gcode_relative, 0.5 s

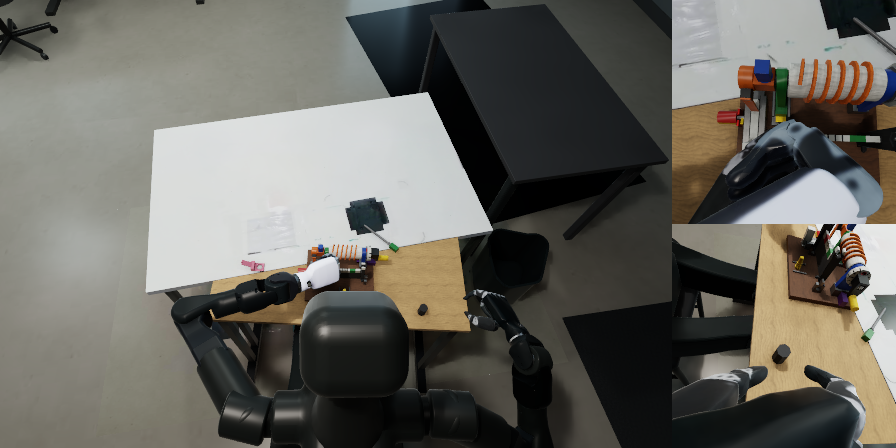R 297 -348 196, 24 70 -68, 96 -5 29, 31, tips -22 104 165, -24 155 181, -27 98 112, -47 103 114, -64 103 107. L 458 48 123, 49 -1 -87, 0 -100 1, 8, tips 47 115 156, 48 150 160, 42 111 103, 62 113 95, 77 117 89. Camera -90 27 1272, 52 -1 -85, -1 -100 0

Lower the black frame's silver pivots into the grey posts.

T1 G91 G1 X0.0 Y0.0 Z0.0 A0.0 B0.0 C0.0 S35.3
T2 G91 G1 X-0.2 Y-1.3 Z-10.0 A0.2 B0.0 C-0.1 S0.0
